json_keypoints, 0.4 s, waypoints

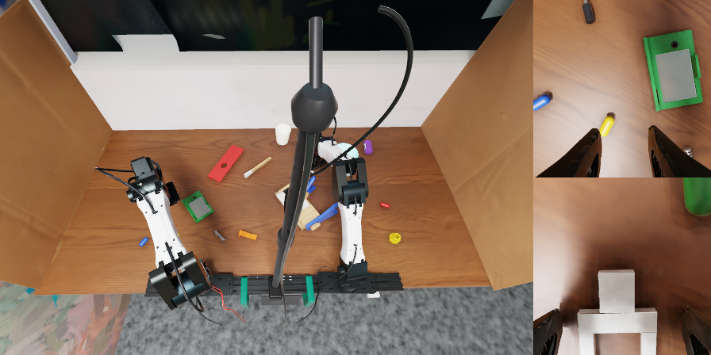R 503 -168 15, 24 12 -96, 44 -90 0, 70. L 240 371 214, 36 18 -91, 46 -89 0, 27. Camera -184 42 995, 55 -2 -84, -2 -100 1
{"right": {"points": [474.9, -182.1, 130.6, 483.3, -127.7, 14.9, 522.9, -208.2, 14.7]}, "left": {"points": [196.2, 348.5, 323.9, 250.4, 350.0, 214.3, 229.0, 391.4, 214.2]}}

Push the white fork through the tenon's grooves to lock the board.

{"right": {"points": [473.2, -181.0, 129.3, 490.3, -143.1, 13.8, 513.2, -189.6, 13.6]}, "left": {"points": [196.4, 348.6, 324.0, 250.9, 349.8, 214.6, 229.1, 391.8, 214.4]}}
